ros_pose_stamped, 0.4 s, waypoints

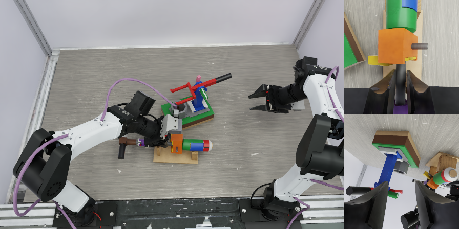R 327 -272 160, 24 47 -85, -96 1 -27, 39. L 220 33 89, -5 -72 -69, -100 8 -2, 14. Camera -182 16 959, 51 -1 -86, -3 -100 -1
right_pose: {position: {x: 0.3268, y: -0.2722, z: 0.1599}, orientation: {x: -0.700, y: 0.659, z: 0.075, w: 0.265}}
right_gripper: {position: 0.0387}
left_pose: {position: {x: 0.2203, y: 0.0329, z: 0.0889}, orientation: {x: 0.621, y: -0.677, z: 0.273, w: 0.286}}
left_gripper: {position: 0.0140}

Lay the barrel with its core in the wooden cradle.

right_pose: {position: {x: 0.3268, y: -0.2722, z: 0.1597}, orientation: {x: -0.700, y: 0.659, z: 0.075, w: 0.265}}
right_gripper: {position: 0.0392}
left_pose: {position: {x: 0.2183, y: 0.0326, z: 0.0844}, orientation: {x: 0.623, y: -0.674, z: 0.269, w: 0.292}}
left_gripper: {position: 0.0000}
